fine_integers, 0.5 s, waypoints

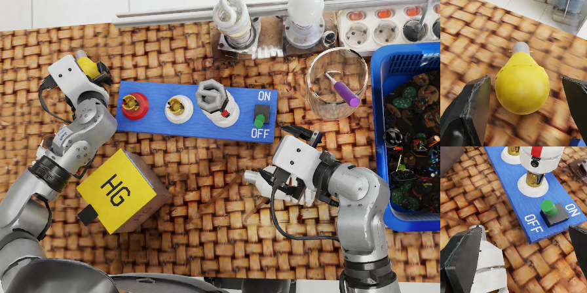R 252 -149 95, 40 75 -53, 89 -44 4, 73. L 410 226 47, 71 44 -55, 53 -85 0, 61. Camera 145 -202 853, 15 19 -97, 4 -98 -18
25208,-14944,9491,-20238,-12868,-11504,7303,40950,22615,4713,-24560,-6999,-13257,6111

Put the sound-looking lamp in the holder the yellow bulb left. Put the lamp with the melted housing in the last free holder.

24239,-15903,9331,-20241,-13629,-11316,7166,39206,23007,6963,-25072,-7182,-12962,6854
